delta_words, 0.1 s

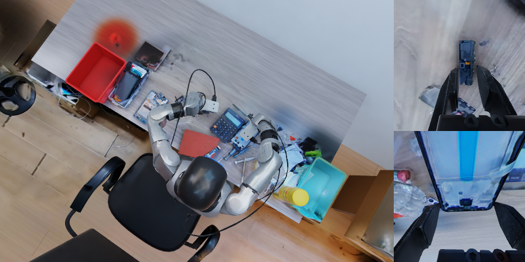R 269 1161 209, 14 98 13, -69 1 72, 73. L 18 1205 282, 16 99 -4, -15 -1 -99, 22. Camera 1218, 0 99 15, 100 0 0

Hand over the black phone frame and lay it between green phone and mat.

R right 0 tipaway 0 close 15 L right 0 tipaway 0 close 10
